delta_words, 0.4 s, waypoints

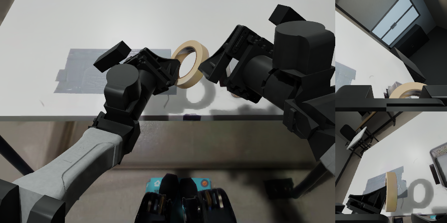R 89 407 377, -36 38 85, 79 61 7, 71. L 5 485 481, 36 2 93, 68 -69 -25, 22. Camera 611, -1 81 58, 100 1 0

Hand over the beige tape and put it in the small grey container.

R right 1 up 20 away 1 tipaway 3 tipleft 1 close 1 L right 4 up 31 near 1 tipaway 5 cw 1 tipright 2 close 22
